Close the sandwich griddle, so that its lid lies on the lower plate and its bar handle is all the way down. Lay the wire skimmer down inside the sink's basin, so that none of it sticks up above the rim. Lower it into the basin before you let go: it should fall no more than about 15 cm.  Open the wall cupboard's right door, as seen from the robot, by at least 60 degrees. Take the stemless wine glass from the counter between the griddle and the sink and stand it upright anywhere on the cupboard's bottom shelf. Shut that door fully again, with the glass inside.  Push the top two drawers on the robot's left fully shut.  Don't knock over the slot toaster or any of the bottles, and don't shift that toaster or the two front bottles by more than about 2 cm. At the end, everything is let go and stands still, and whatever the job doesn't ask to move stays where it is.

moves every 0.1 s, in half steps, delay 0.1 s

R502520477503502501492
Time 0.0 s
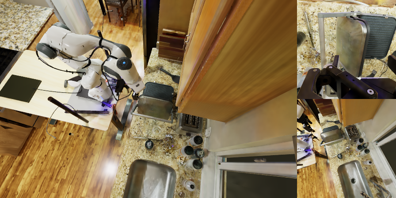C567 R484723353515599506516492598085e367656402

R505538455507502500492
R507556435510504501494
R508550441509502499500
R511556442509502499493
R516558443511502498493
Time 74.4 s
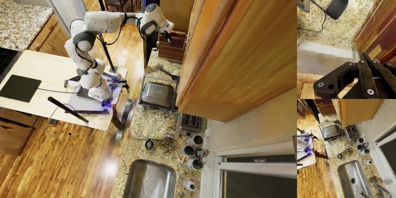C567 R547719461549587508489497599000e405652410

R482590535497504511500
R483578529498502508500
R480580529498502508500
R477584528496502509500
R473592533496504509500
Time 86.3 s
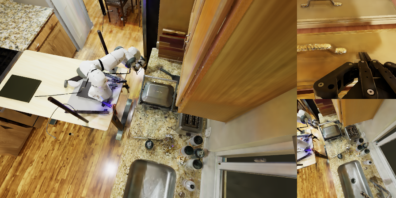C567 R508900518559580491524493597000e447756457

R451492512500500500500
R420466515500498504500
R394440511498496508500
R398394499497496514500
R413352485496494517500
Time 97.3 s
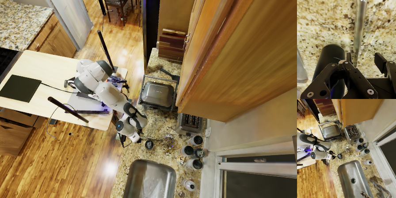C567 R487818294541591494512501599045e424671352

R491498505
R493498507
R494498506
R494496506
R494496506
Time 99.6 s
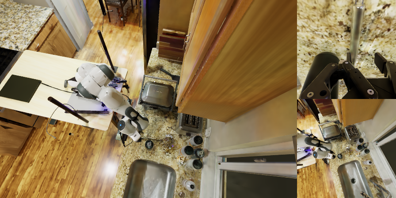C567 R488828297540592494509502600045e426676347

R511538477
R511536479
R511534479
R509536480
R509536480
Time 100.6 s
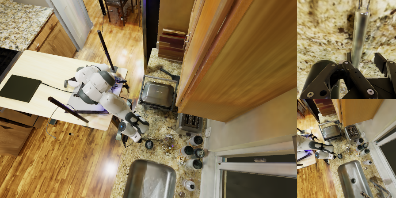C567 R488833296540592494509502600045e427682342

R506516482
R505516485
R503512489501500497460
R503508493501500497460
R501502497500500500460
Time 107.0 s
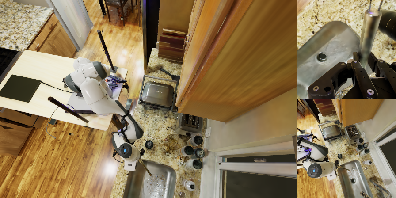C567 R483777250514599494580493560020e416670350

R514576416505508504490
R514582416505508504490
R512588417505508504490
R513594414507508503490
R509584424505508504490
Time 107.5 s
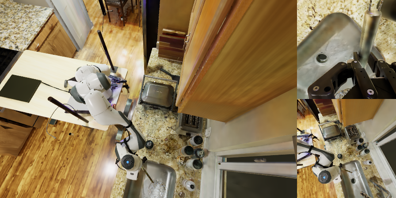C567 R486788240515599496582490557020e420681339

R506592426504508502490
R504598427504508502490
R504606427504508502490
R500594436504508502490
R498600440504508502490
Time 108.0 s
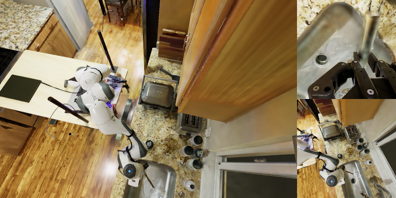C567 R489801231516599498583487554020e423695331

R496606444501508502490
R496614444501510502490
R494602452501508502490
R491608456501508502490
R488612458500510500490
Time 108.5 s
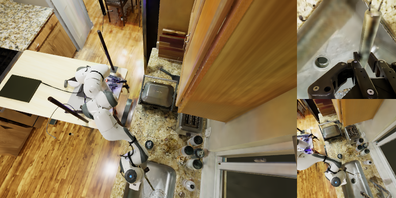C567 R490816224518598499585485551020e425711325

R485618460500510500490
R484606463498508501490
R483610468497508499490
R482614471494508499490
R480620472494508499490
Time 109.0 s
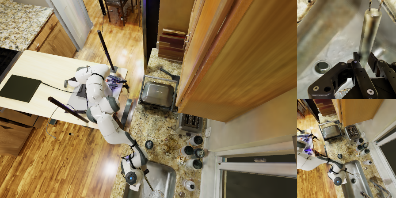C567 R490830222519598499586484549020e426724323

R481602474494508499490
R478606476492508498490
R477606479492508498490
R475602483492508498490
R474598485494506499490
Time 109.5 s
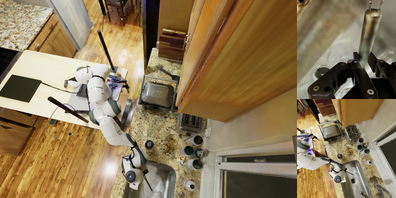C567 R489844221520598497587484547020e427735323

R474590488494506499490
R475580487494506499490e502572511
R478568488493504500490
R479560489493502500490
R480554491493500500490
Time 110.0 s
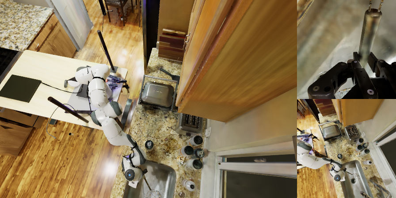C567 R487855221521598495588483544020e427743324

R479552492
R476552491
R474552492
R477552493
R477548493
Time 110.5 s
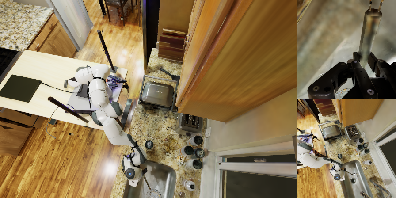C567 R487858222521598494588484544020e427746324

R479544492
R480538491
R480536491
R480534491
R480534494
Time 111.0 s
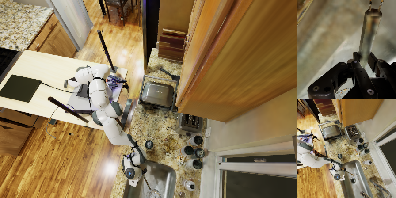C567 R487860222521598494588484544020e427747324

R482532494
R485524495
R492514495
R497502495
R500496496
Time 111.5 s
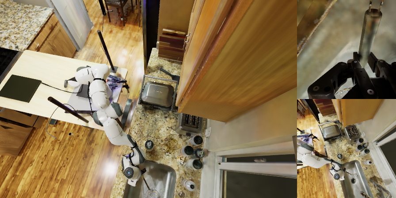C567 R484865221521598492588485545020e427752325

R500494500
R499496503e500484496
R499498506
R499498506
R499498506
R499498506
R499498506
R499498506
R499498506
R499498506
R499498506
R499498506
R499498506
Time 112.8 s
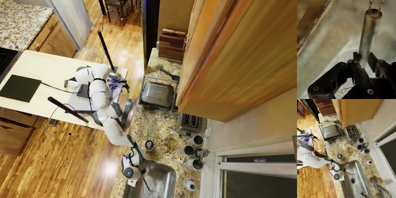C567 R484864220521597492588485544020e426752325

R500496504
R499498503
R501498502
hold
hold
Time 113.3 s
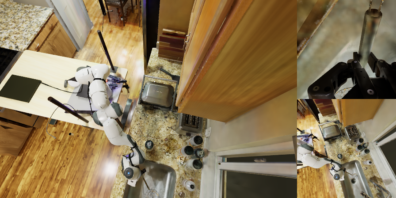C567 R484864221521598493588484545020e426751325

hold
hold
R502502499499500498525
R502502499499500498525
R501502497497500499525
R499504498498500501515
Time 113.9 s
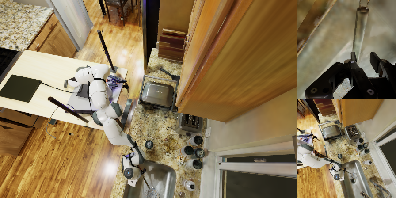C567 R484864221521597493588484545034e426750325

R498456497498500501506
R496408493
R489364486497498502500
R480338482498498504500
R467334478495496508514
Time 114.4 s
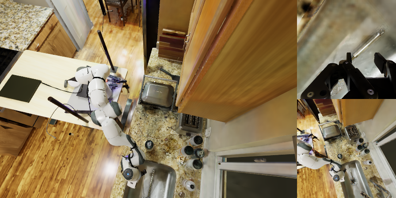C567 R485852218522597491588484545045e426741323

R456342478497496511514
R445356473497494514529
R438366461494494518519
R430378444492492521527
R427386432490490522518
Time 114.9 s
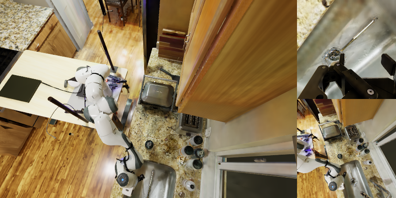C567 R479821210519597487587489548072e423720322

R448426447492492517508
R470462462494496513500
R487494480496498509500
R496510486496498509500
R499510487495498508500
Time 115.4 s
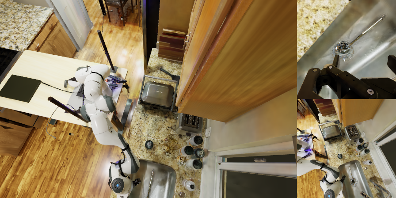C567 R471808204515598486586495551085e421716322

R499510487495500508500
R500506486496500505500
R504498483
R504490483
R503486486
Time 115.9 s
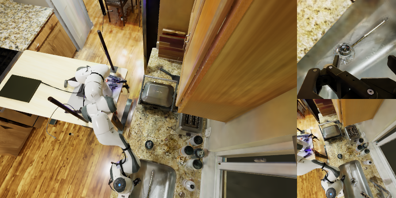C567 R471811204512598485585498553085e422717322

R501488490
R500494496
hold
hold
R499504503
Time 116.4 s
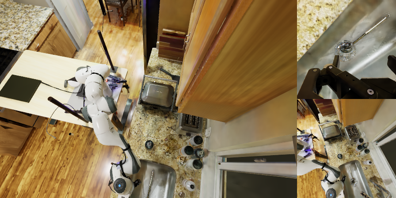C567 R471809202512598484585498552085e422719322

hold
hold
hold
hold
hold
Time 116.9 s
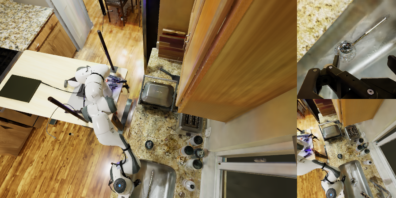C567 R471809202512598484586498552085e422719322

hold
hold
hold
hold
hold
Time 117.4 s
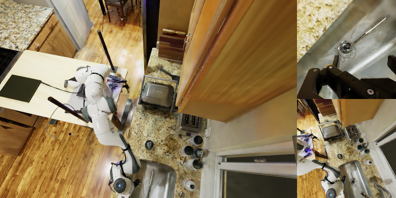C567 R471809202512598484586498552085e422719322

hold
hold
hold
hold
hold
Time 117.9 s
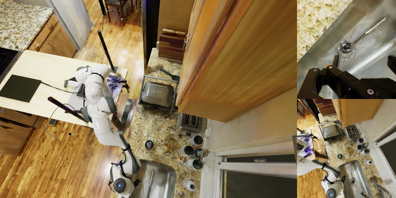C567 R471809202512598484586498552085e422719322

done
